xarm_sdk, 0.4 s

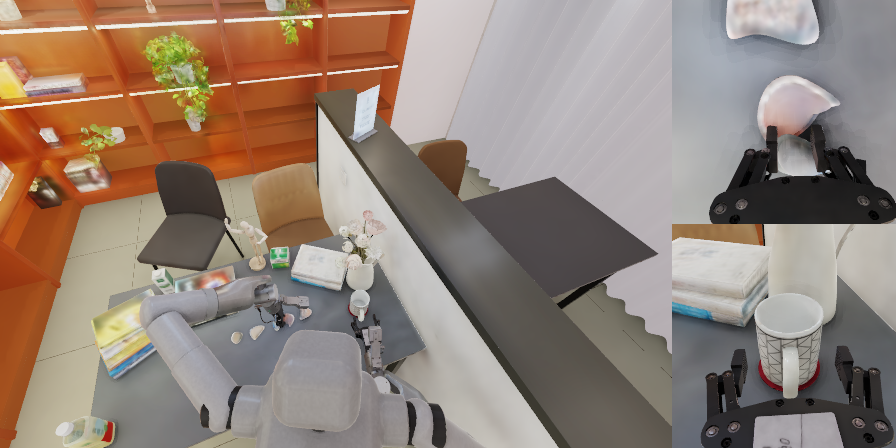R 351 -129 123, 97 17 -16, 17 -98 1, 69. L 369 204 19, 8 -13 -99, -97 -26 -5, 26. Camera -97 -16 1176, 66 2 -75, 7 -100 3
right.set_servo_cartesian([350.8, -129.0, 123.0, 177.8, -80.9, 12.2])
right.set_gripper_position(837)
left.set_servo_cartesian([369.4, 203.9, 18.8, -177.4, -8.4, -75.5])
left.set_gripper_position(313)

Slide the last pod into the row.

right.set_gripper_position(850)
left.set_servo_cartesian([360.7, 225.6, 17.5, -177.7, -8.4, -75.4])
left.set_gripper_position(304)
